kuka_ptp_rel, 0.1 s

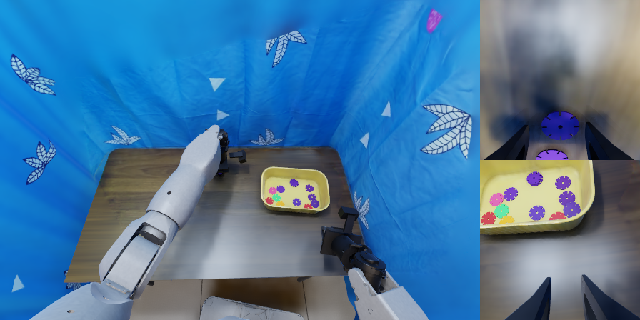R joints 24 -24 17 119 -41 -41 -26, 401 -161 116, 64 16 -75, 9 -99 -14, 27. L joints 21 14 -19 -65 -67 25 80, 606 233 16, 0 1 -100, -96 -26 -1, 48. Torso joints -182. Base. Head 10 58. Camera 147 69 844, 53 9 -84, 18 -98 0

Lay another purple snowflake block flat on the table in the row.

R: GRIP(28.2)
L: PTP_REL {A1 -0.04, A2 0.02, A3 0.00, A4 -0.41, A5 0.00, A6 0.01, A7 0.20}
L: GRIP(49.1)
